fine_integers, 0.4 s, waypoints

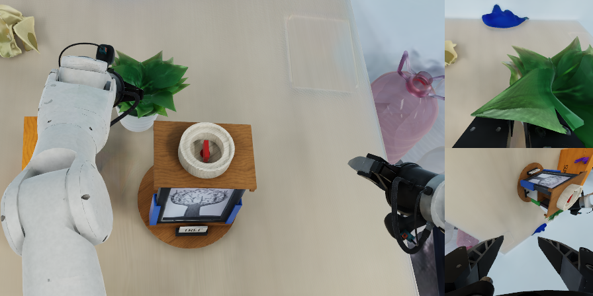R 407 -267 318, 61 28 -74, 23 83 51, 66. L 687 155 120, 53 -27 -81, -26 -95 15, 4. Camera 11 193 1170, 45 -21 -87, -9 -98 19
40738,-26734,31766,5265,24326,5828,6639,68687,15496,11999,27764,-3013,8539,440

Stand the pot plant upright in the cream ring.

40737,-26737,31756,5257,24322,5807,6727,66092,11688,25393,26161,-4958,8919,0
